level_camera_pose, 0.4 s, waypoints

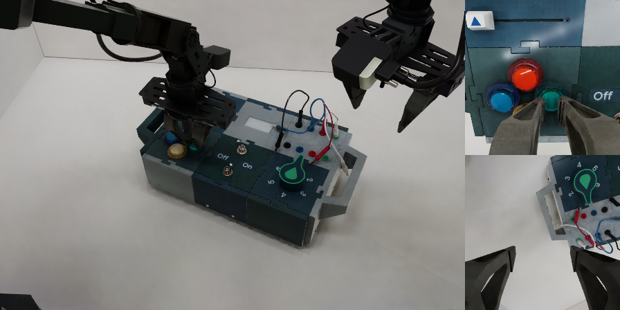R 191 380 423, 0 100 -1, -70 1 71, 63. L -75 509 502, 3 100 5, 89 0 -45, 10. Camera 617, -1 74 68, 100 2 0
R548595356500600499430501571063 L481627376503600505589500455010

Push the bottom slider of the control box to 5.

R548595356500600499430501571064 L477623393502600504590500456046
